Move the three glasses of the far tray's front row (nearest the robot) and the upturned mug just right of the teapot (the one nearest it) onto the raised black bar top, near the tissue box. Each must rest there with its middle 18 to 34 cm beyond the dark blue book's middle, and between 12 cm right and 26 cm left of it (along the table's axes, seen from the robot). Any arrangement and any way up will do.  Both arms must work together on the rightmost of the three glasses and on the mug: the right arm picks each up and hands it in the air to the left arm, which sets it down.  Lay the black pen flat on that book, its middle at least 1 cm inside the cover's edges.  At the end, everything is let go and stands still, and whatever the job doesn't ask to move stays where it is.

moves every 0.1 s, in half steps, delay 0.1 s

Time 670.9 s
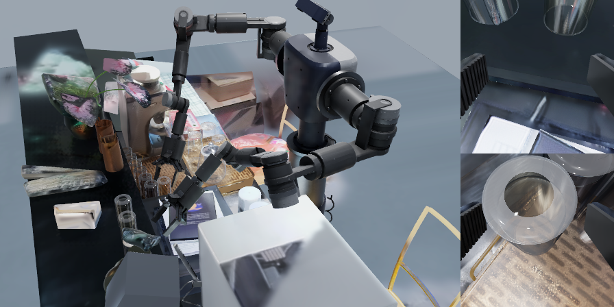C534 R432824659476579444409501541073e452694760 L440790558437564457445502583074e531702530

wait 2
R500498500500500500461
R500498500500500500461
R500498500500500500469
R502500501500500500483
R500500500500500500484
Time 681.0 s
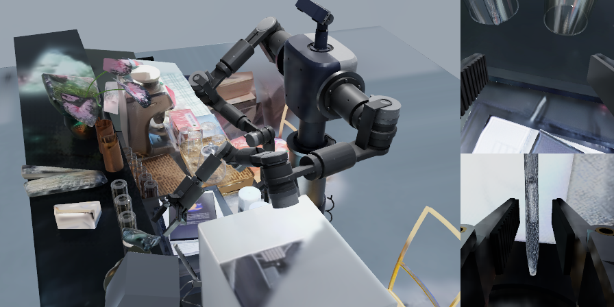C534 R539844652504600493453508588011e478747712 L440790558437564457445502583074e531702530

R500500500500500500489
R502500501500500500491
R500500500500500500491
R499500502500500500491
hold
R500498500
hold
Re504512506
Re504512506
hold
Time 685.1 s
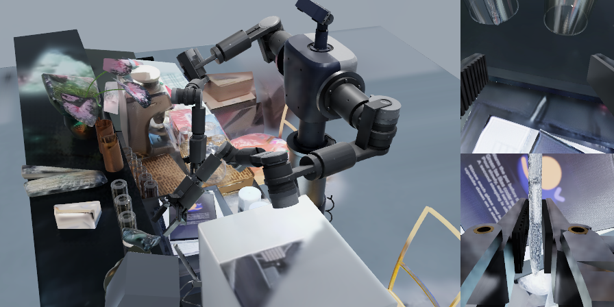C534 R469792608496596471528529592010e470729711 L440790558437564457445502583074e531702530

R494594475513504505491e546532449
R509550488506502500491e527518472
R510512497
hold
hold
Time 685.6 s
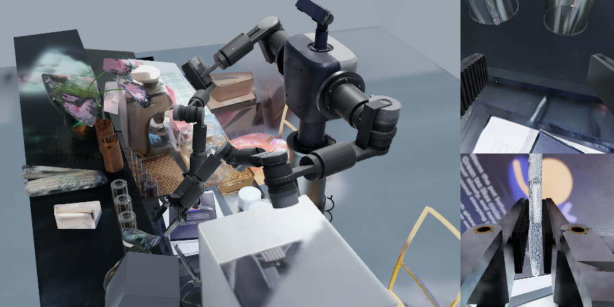C534 R469804605493597477528524593010e475733705 L440790558437564457445502583074e531702530

hold
R498498499500500500540
R498498499500500500540
R500498500500500500540
R500500500500500500540
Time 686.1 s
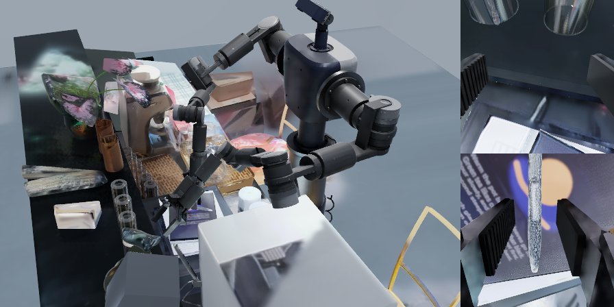C534 R469804605493597477528524593047e475733705 L440790558437564457445502583074e531702530

R500500500500500500527
R500500500500500500517
R500500500500500500505
hold
hold
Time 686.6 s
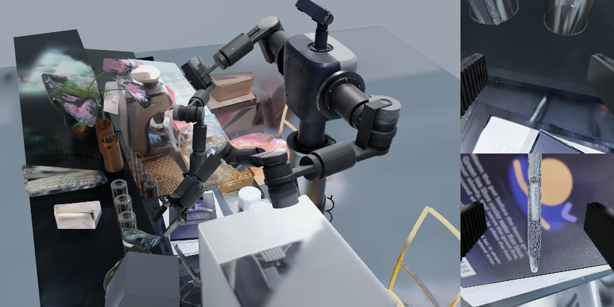C534 R469804605493597477528524593072e474732706 L440790558437564457445502583074e531702530

R488466510498508493500e486486510
R464398534493522485500e460464539
R451380540490524486500e453460547
R465434521494512493500e473478528
R487484506
hold
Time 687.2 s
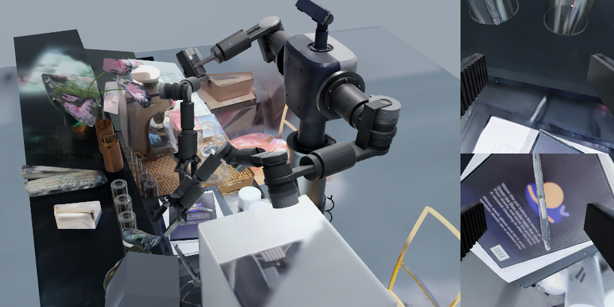C534 R462786611499596472542525587072e468727712 L440790558437564457445502583074e531702530

hold
hold
hold
hold
hold
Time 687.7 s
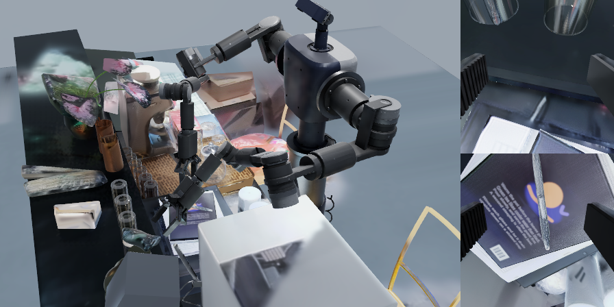C534 R462786611499596473542525587072e468727712 L440790558437564457445502583074e531702530

hold
hold
hold
hold
hold
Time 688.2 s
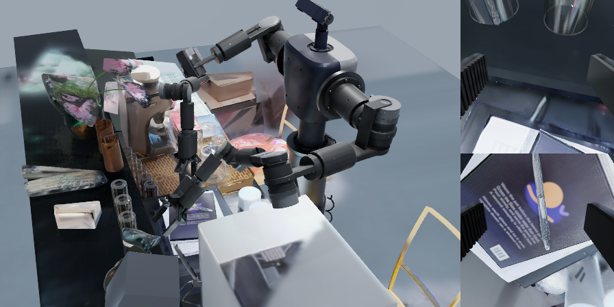C534 R462786611499596473542525587072e468727712 L440790558437564457445502583074e531702530

hold
hold
hold
hold
hold
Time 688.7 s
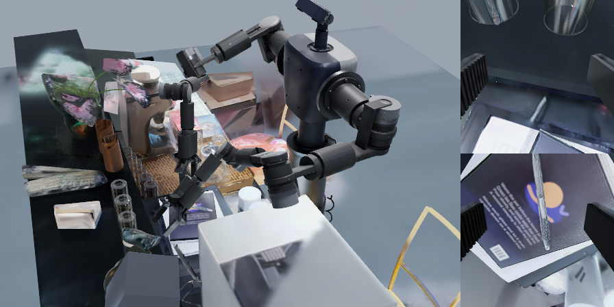C534 R462786611499596473542525587072e468727712 L440790558437564457445502583074e531702530

done
